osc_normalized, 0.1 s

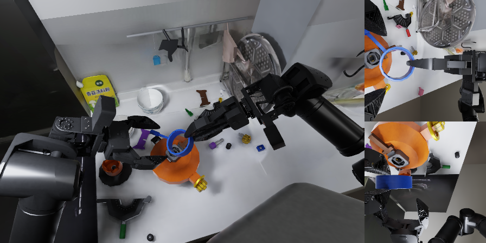R 416 -17 264, 1 86 -50, 0 50 86, 26. L 418 55 263, 1 -87 -50, -100 -1 0, 92. Camera 143 81 766, 54 -15 -83, -26 -97 0

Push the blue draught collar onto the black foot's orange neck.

[0.000, 0.000, 0.000, 0.000, 0.000, 0.000, 1.00, 0.000, 0.000, 0.000, 0.000, 0.000, 0.000, -1.00]
